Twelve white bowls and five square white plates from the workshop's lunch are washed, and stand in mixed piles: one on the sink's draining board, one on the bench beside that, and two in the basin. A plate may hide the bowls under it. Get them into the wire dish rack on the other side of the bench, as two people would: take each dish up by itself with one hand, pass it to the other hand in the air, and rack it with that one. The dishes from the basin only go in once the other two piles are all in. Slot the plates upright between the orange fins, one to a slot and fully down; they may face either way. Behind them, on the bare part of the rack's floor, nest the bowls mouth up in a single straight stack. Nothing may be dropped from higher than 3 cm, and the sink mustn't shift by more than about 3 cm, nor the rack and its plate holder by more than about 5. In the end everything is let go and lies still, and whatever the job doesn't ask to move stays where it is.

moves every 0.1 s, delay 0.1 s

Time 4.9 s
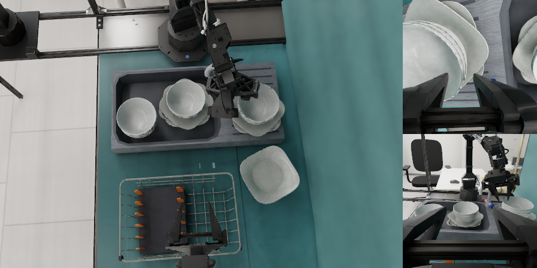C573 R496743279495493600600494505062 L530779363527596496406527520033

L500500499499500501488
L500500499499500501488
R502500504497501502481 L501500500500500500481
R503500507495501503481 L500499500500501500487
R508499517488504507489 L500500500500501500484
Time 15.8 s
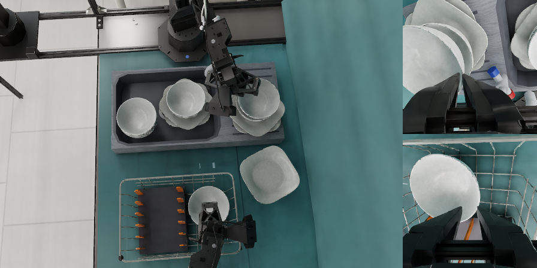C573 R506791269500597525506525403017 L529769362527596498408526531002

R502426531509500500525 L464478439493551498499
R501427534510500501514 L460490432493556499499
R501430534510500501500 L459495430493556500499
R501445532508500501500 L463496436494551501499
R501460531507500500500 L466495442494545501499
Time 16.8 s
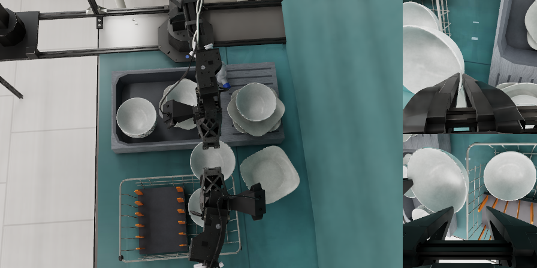C573 R508757289499592540506540408042 L507766325503595470493530595002

R499495503 L494489493496502500499
R499494503 L495489494497502500499
R499494503 L495489494497502500499
R500495503 L495491496
R500497501 L496494498
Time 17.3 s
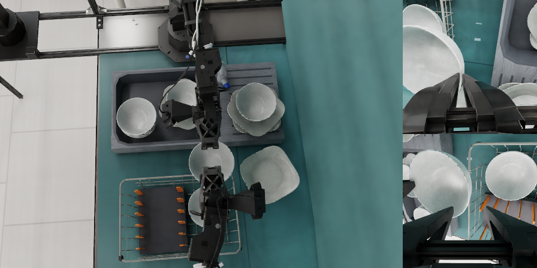C573 R507757290499591541506541409042 L506765324503595468495532595002

L498496499
L500497499
L500498500
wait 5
R500508501500500501500
R501515502500500502500
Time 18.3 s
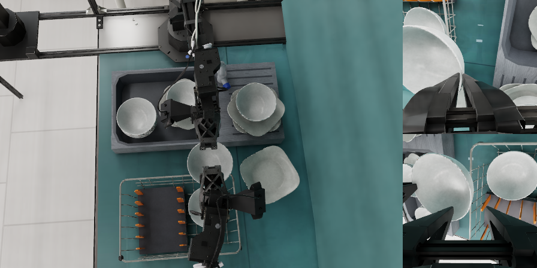C573 R507756290499591542506542409042 L505764323502595468495532594002

R501525507
R501532510
R502527509
R501520506
R501512502499500500491
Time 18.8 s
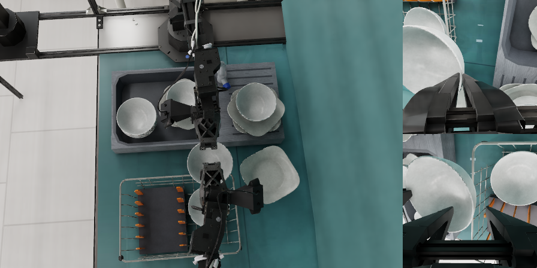C573 R507764295497590542505543410042 L505764323502595468495532594002

R500508499499500500490
R501507497498500500483
R501507497498500500488
R500506497498499500484
R500505497499499500489
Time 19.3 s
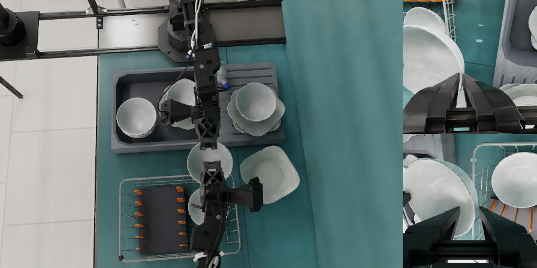C573 R507765295497590543505543410020 L505764323502595468495532594002

R500505498499500500483
R501503498499500500487
hold
hold
hold
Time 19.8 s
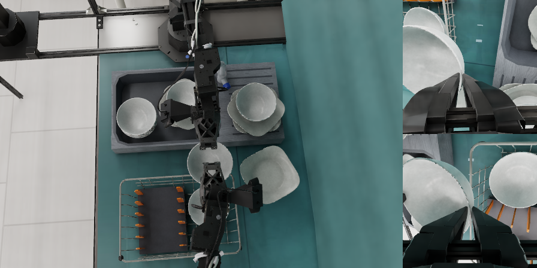C573 R507766295497591541505542409002 L505764324502595468495532595002

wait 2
L500499500500500500533
L500496501500500500533
L500492504500500500523
R500498501 L500489506501500500505
R501500497 L502481514502495500500
R501501494501499500499 L505475522502491500500
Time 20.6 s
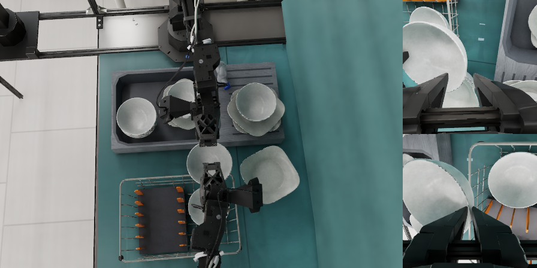C573 R507767294497591541506541409002 L505759325503594466495534594033

R502505483500496499499 L513489534502477501500
R504506475500495499499 L521506542503465501500
R506510463499493499499 L528527552505454502500
R506515455499492499499 L534539557506447502500
R506521451498492499499 L538546561506444502500
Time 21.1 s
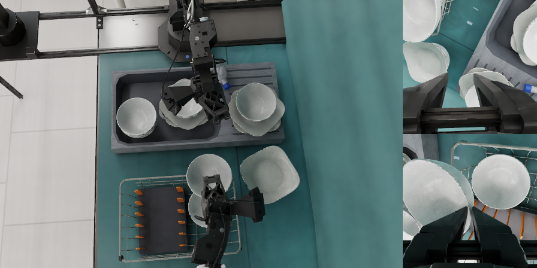C573 R508771284495592538515538409002 L511755340515594469451534580033

R505525453498492500500 L538548562506444502500
R504527463499494500499 L535551554506452502500
R503527473499496500499 L531553547506460502500
R501520486 L522545532505475501500
R500515494 L515536520505487501500
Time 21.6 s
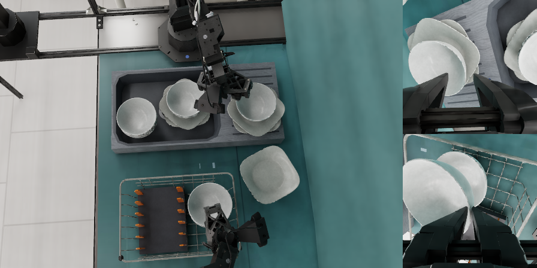C573 R510782267492594534526535410002 L525772360527595487408530526033

R499508499 L508525511505495500500
R500503500 L505519509505497501500
L503517508505498501500
L503516508505498501500
L503515508506498501500
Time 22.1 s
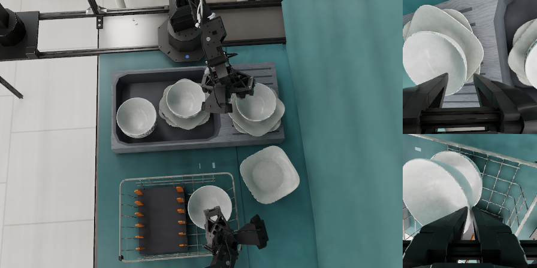C573 R510785266492594535526535410002 L527776362529595488407530520033

L503515508506498501500
L502511506504499501500
L501507504
L500503502
L500502501
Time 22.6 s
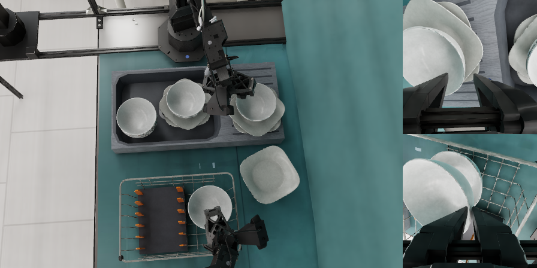C573 R510785266492593535526536410002 L528779364528596493406529519033

hold
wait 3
R499506502 L500505503501500501500
R499513504500499501500 L499511507
R499522506501498501500 L502517505
R498529506 L504518501
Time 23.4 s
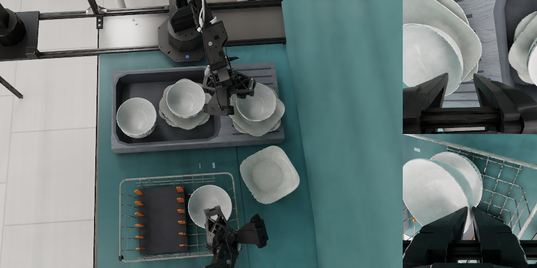C573 R510788267491593535526536411002 L528782365527596494406528520033

R499527504 L504514500
R499523502 L504509499
R499515501 L502504500500500501492
R499510500 L501502500500500501492
R499505499 L500501500500501501488
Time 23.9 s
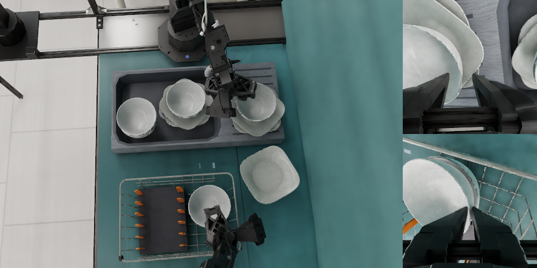C573 R510797269491593536527537411002 L529786366527596494406527519029

R498503500 L500501499500501500492
R499502500500499500517 L500501499500501500488
R499501500500499500517 L500501500500501500492
R498501499500499500512 L499501500500500500484
R499502499 L500500500500500500488
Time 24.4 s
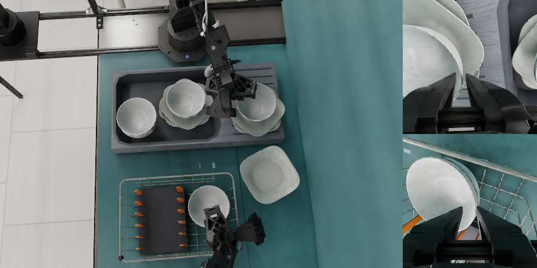C573 R510798269491593536527537411016 L530787366526596494406527520007

R499500498
R499497497
R501488494 L500493500
R502480492 L500485500
R503466497500502500500 L499465498500501500498
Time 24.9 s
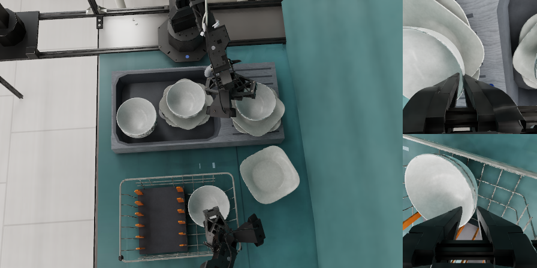C573 R510797267490593535528537411017 L530786366526596495406527520002

R504455503501504500500 L499446495499502500498
R501446515502506500526 L492441478497515498499
R498440525503507499526 L484443465495527497499
R495438532503507499514 L473460447495542497499
R493437534503507499500 L465474435494551497499
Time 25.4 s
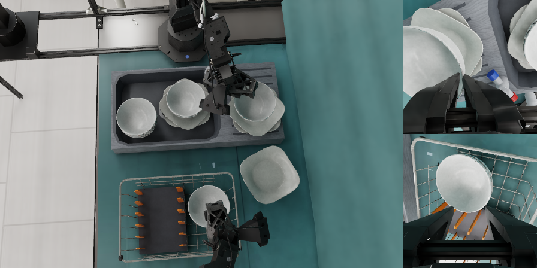C573 R510777271493593537519538409041 L526770360525597492412526541002

R494444534502508499500 L462487429494556498499
R495449534502507499500 L461491427494556498499
R496463531502506499500 L465491434494550499499
R496476529502505499500 L468490440493544500499
R498490521502503499500 L477490456494531500499
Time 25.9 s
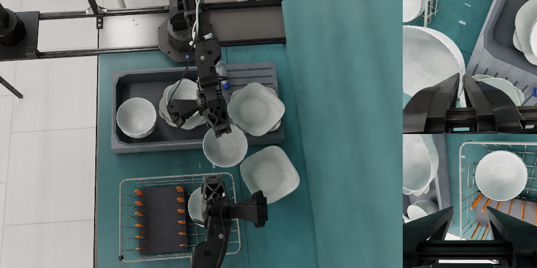C573 R508757285497592540507540409042 L511768333510596473472528592002

R499498514 L483490469495520500499
R500498508 L489488481496510500499
R500496505 L493488489496505500499
R499495503 L495487494496502500499
R499495503 L496488495496502500499
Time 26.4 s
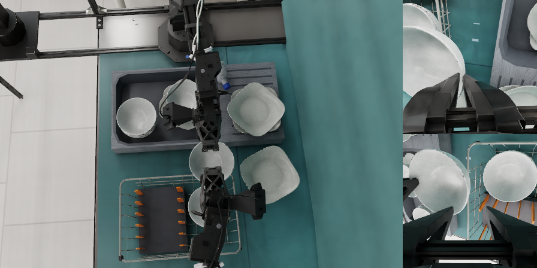C573 R507757290498592540506540409042 L506768324503595470494530595002

R499495503 L496488495496501500499
R500495503 L496488495496501500499
R500496502 L496489495497501500499
R500497501 L497491497
L498494499
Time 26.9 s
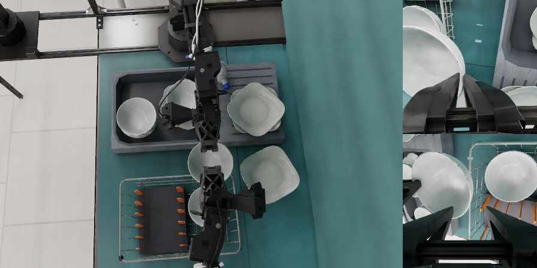C573 R507756290498591541506541409042 L505767323503595468495532595002

L500496501
L500497501
L500497501
L500497500
L500498500
hold
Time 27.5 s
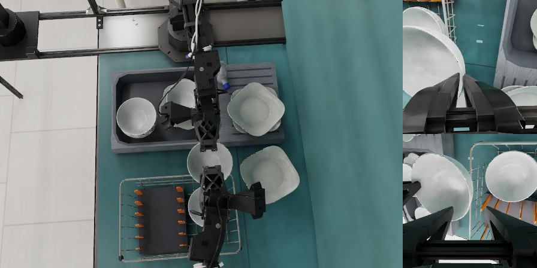C573 R507756290498591541506541409042 L505766323503595468495532594002

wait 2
R500507502
R501514504499500500500
R500524507
R499533509
R499528508
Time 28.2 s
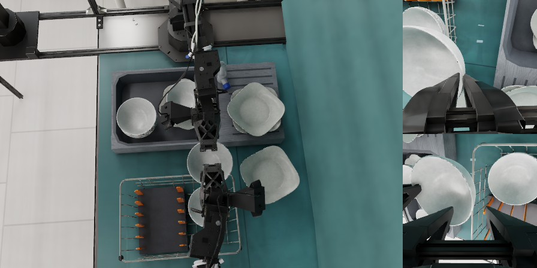C573 R508760293499591542506542410042 L505766323503595468495533594002

R499521506
R499514502498500501490
R499510499498500501490
R499508497498500501484
R499507497498500500489
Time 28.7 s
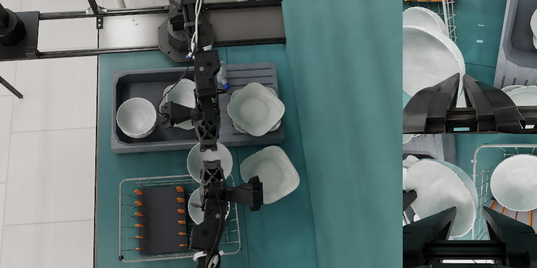C573 R507764296498591542506542410031 L505766323503595468495533594002

R499508496497500500483
R499505498498500500488
R499504498499500500482
R500502499499500500488
hold
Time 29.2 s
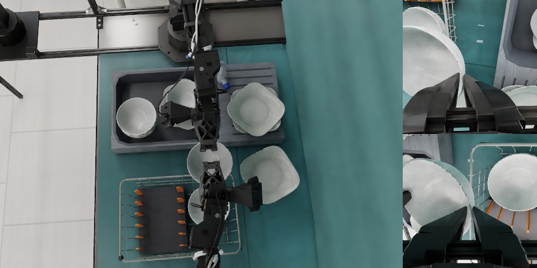C573 R507766295498591541506541409002 L505766323503595468495532594002

hold
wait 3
L500498501500500500533
L500498501500500500533
L500493504500500500523
R501497501 L500490506501500500505
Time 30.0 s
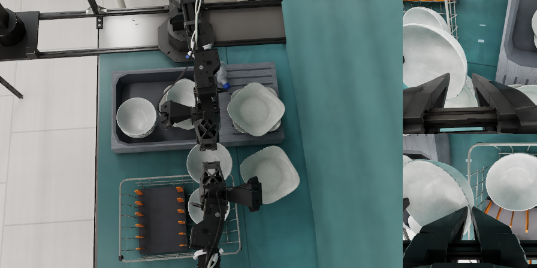C573 R507767295498592539506539408002 L505764323503594466495534594031

R500498497 L501478512502498501500
R500499494501501500499 L502469517503496501500
R499502484501503500499 L507475525506485501500
R499504475500504500499 L512487531510474502500
R498507464500505499499 L518505537515463505500
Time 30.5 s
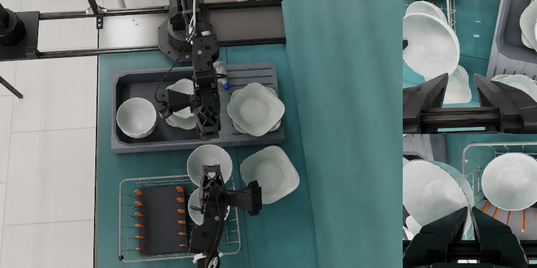C573 R507768291499592539504539408002 L505753329505595470484531594034

R497511457499506499499 L523516541518455507500
R497516454499506499499 L527522544518450510500
R497521454499506499499 L529526545518449512500
R498523464499505500499 L527529547516448516500
R498524475499504500499 L525530547514448518500
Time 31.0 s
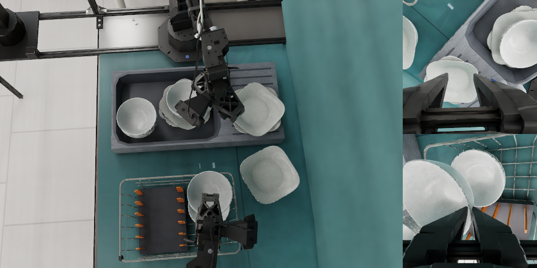C573 R505775273503593537495537407002 L514756345504600493423507563034

R500520486 L524530548511448520500
R500515494 L523528547508449521500
R500509498 L522527546504449522500
R500505499 L521527545500448522500
L521527545496447521500
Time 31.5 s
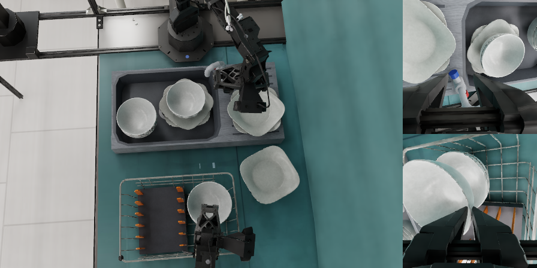C573 R505781268504593536493536407002 L525765363477597494403477488034

L521527544494447521500
L520527543490448519500
L520528542488448518500
L520528541485448515500
L520529539484448513500
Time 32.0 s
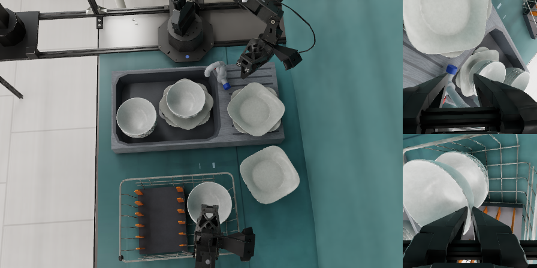C573 R505781268504593536493536407002 L536773381473586456448449432034

L517531530485454510500
L514534521486460508500
L507532507490474506500
L501528498495486505500
L497521497498494505500
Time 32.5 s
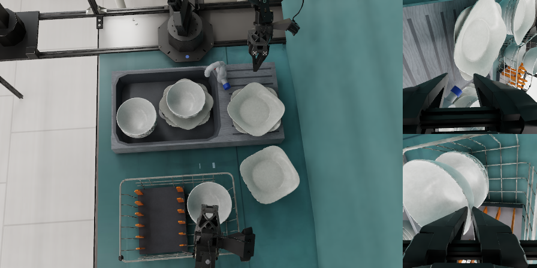C573 R505781268504593536493536407002 L545782390501572430494431428034

L494517499499498506500
L492515501500500506500
L492514501500500506500
L492514501501500505500
L492514501501501505500
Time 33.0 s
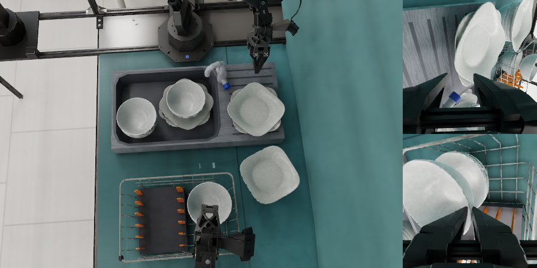C573 R505781268504593536493536407002 L546784389504571429498429429034

L494510501500501504500
L496506501
L498503501
hold
hold
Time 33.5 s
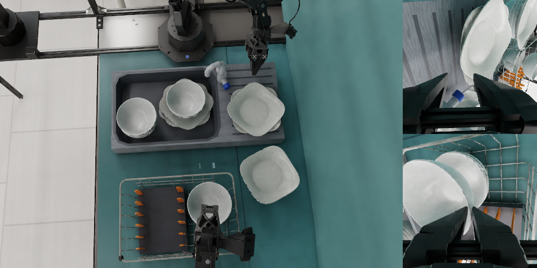C573 R505781268504593536493536407002 L544787389501571430500430429034

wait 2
R500506501500499499499 L500510497488498499500
R501513501 L500520494475496499500
R502525501501498498499 L502521486480495500500
R502533500 L504517477490495502500
R502530500 L501509476497498501500
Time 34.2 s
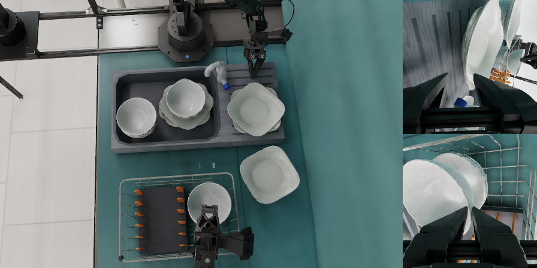C573 R505787268504593537494537407002 L544793386503555417500417445034

R501525499 L498504481
R501516499 L498501490500501500492
R501510499 L499501496500501500492
R501506499 L499500498500501500488
R501503499 L500499498500501500492
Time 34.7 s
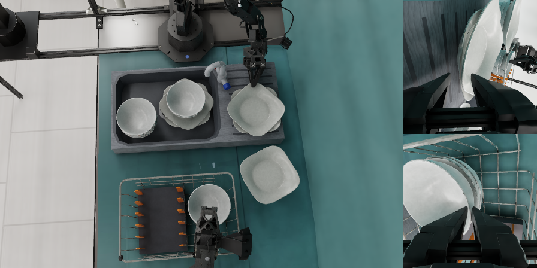C573 R505795268505593537495537407002 L544795381504554416502416446025

R501502499500500499517 L500498498500501500488
R501502499500500499517 L500499498500501500491
R501502499499499499512 L499499498500500500484
R500502498 L500498498500500500488
R500500497
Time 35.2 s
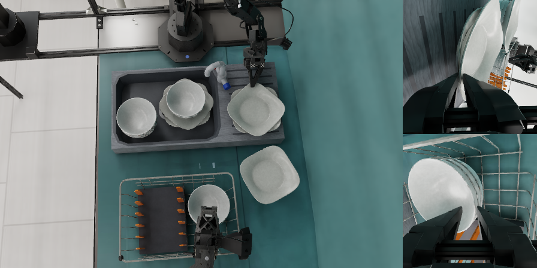C573 R506795269505592538496538408017 L544795380503553416502416447004

R500498497
R500490495 L500493500499501499500
R499483494 L500487500498501499497
R499471497503498500500 L501469500495500499497
R499463501505496500500 L501453498492500498497
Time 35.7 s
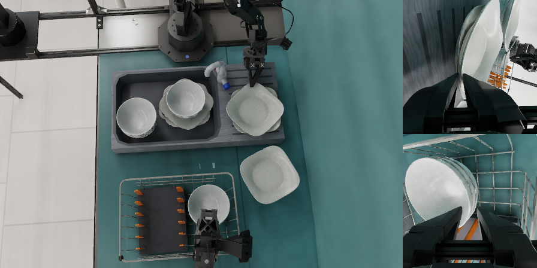C573 R505793266505593536496536407017 L543793380502554416502416446004

R499454514510492500525 L492439490490502498497
R500448524514489501525 L484433482490505498497
R501444534518487502514 L470437469493509498497
R501444538520486504500 L458444458495513498497
R500443541521485505500 L449454451496515498497
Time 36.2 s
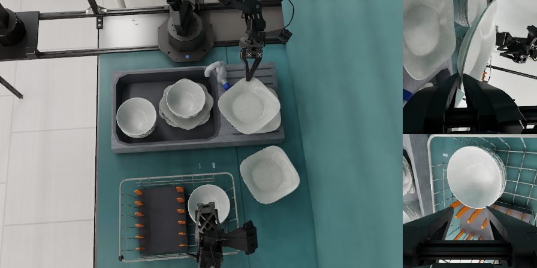C573 R505774273497586551512551415041 L535771373495546411499411454003

R501443543521486506500 L448460449496515498497
R500447544519487507500 L447469448497515499497
R498452543518487508500 L447473448496514499497
R496465539514489507500 L453480453496512500497
R495475536512492506500 L459485457497511501497
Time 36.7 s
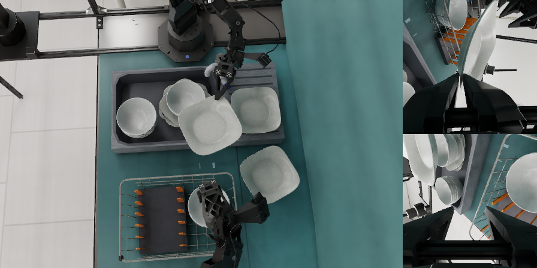C573 R504755291477569568526572436041 L510759352474544414487410458003

R495486526508496504500 L474489469497507501497
R497492518505499502500 L484491478497503501497
R499493511503500501500 L496491487
R498492506 L501491491497499501497
R499491504503500500500 L503491494
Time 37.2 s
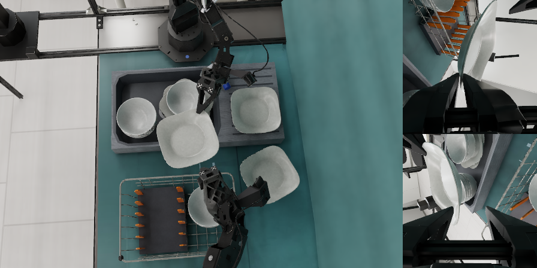C573 R503753299470564571525577441041 L499758343466543417483410460003

R499491504503500500500 L503491495498499501497
R499491503503499500500 L503492496
R499492503 L503493496
R500495502 L502494497
R500496501 L501496498
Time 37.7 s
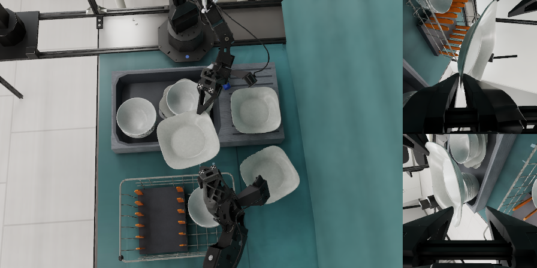C573 R502751299470562572525578443041 L499756342466542416483409461003

R501498500 L501497499
hold
hold
hold
hold
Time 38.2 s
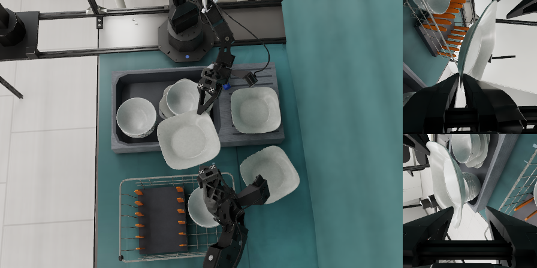C573 R502751300469562572526579444041 L499755342466542416484409462003

R497499501498503498500
R494499501495506497500
R487499507494506495500
R483500512494505494500
R486506518497503495500
R490513520498501497500
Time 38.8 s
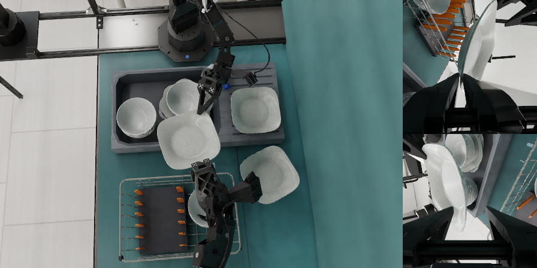C573 R499751303478568570523573436041 L499755342466542416484409462003

R495512517
R496507513
R497503507501500499491
R498501503501500500491
R498501501500500500484
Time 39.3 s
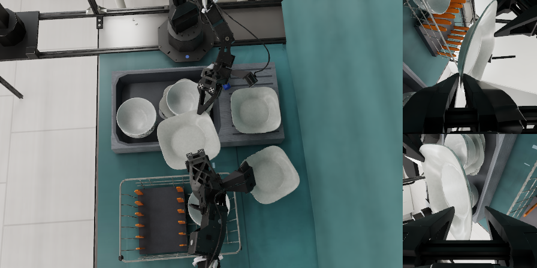C573 R497754308480569569524572435036 L499755342466542416484409462003

R498501501500500500488
R498502500500500500483
R498502500500500500488
R499501500500500500482
R499502500499500500488
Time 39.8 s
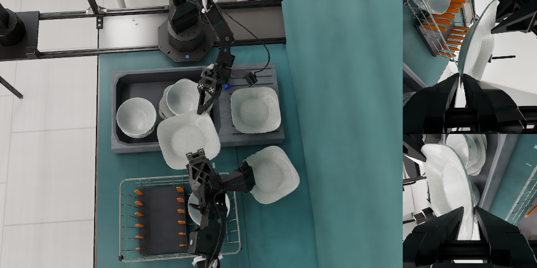C573 R496754309480569569524572435008 L499755342465542416484409462003

hold
hold
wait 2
L501500500499499500532
L501499501499500500532
L501499504500500500522
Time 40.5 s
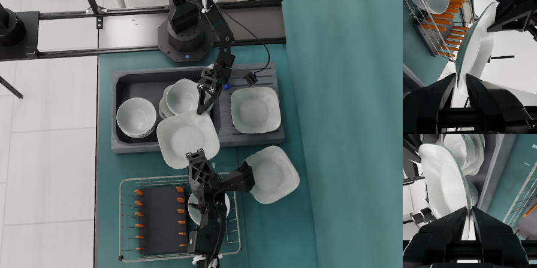C573 R496755309480570569524571434003 L499755341466541415485409462021

R500497500 L501500506
R498497498499495499498 L504498511
R496496497497490498498 L506496516
R491495494492478496498 L509494524
R489493493487469493498 L512494530
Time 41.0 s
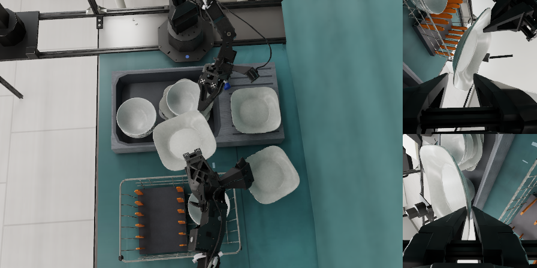C573 R495755308475573564532568435003 L501752344466540415484408463033

R486492489484459489498 L519502537504496499500
R483490486483452486498 L523512542507494499500
R482490485485449482498 L528526542510490499500
R480490484487447479498 L531535541512488499500
R478490484491447477498 L532541539513487500500
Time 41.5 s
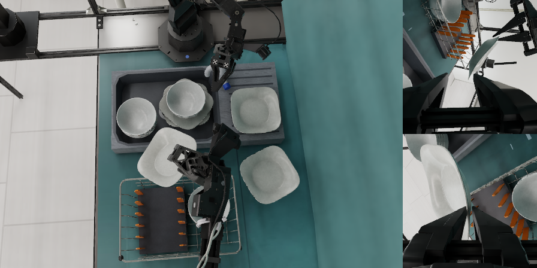C573 R489753304465591522582541460003 L512753359475546415484411457033

R480490484495447476498 L531543539513487500500
R482489485500448475498 L531543539513487500500
R483489485503448475498 L531543539513487500500
R483489486508448476498 L531544538513487501500
R483489487511449478498 L531545537513487502500
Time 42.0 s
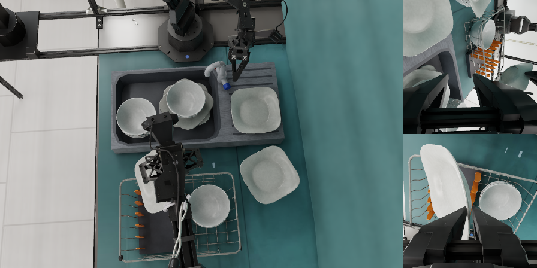C573 R480750299495600501592504538003 L528767374494560420493420440033

R485487486516449480498 L528545532512488503500
R485485485519449483498 L525546528512489503500
R485488485523450487498 L518542517509492503500
R485491486525450490498 L511538509507494503500
R487501488526457493498 L504529503505497502500
